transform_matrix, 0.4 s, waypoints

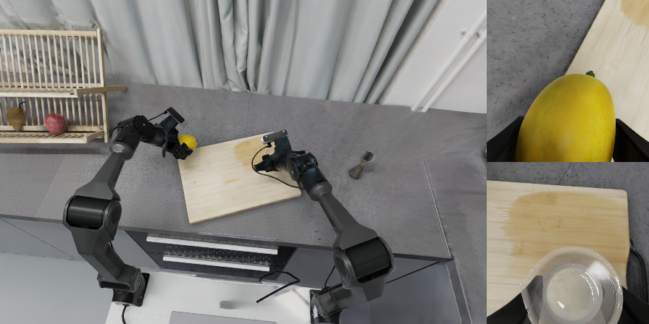R 390 -102 102, 58 28 -77, 44 -90 0, 44. L 417 194 91, 38 -38 -84, -69 -72 1, 62. Camera -126 -37 883, 53 3 -85, 9 -100 2
right matrix: 0.693 0.435 0.575 0.390 0.333 -0.900 0.280 -0.102 0.640 -0.002 -0.769 0.102; gripper: 0.044
left matrix: 0.609 -0.694 0.384 0.417 -0.578 -0.719 -0.385 0.194 0.543 0.012 -0.839 0.091; gripper: 0.062

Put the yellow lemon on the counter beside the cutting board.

right matrix: 0.697 0.426 0.576 0.388 0.328 -0.905 0.272 -0.104 0.637 -0.001 -0.771 0.101; gripper: 0.039
left matrix: 0.603 -0.689 0.402 0.417 -0.575 -0.725 -0.379 0.196 0.553 -0.003 -0.833 0.102; gripper: 0.057
